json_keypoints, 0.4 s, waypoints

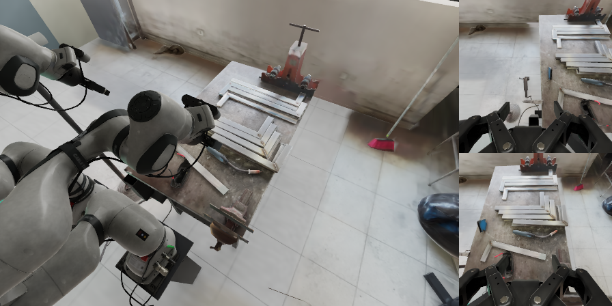R 347 -270 399, 50 1 -87, -2 -100 -2, 89. L 351 266 411, 50 -1 -86, 0 -100 0, 89. Camera 1 -559 971, 49 28 -83, 49 -87 0
{"right": {"points": [288.0, -270.9, 503.5, 348.6, -215.5, 400.4, 346.3, -324.4, 398.1]}, "left": {"points": [290.0, 266.6, 514.6, 350.4, 211.3, 411.2, 350.8, 320.5, 410.8]}}

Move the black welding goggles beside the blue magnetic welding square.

{"right": {"points": [292.2, -241.5, 476.4, 342.6, -186.2, 367.9, 343.3, -295.1, 367.4]}}
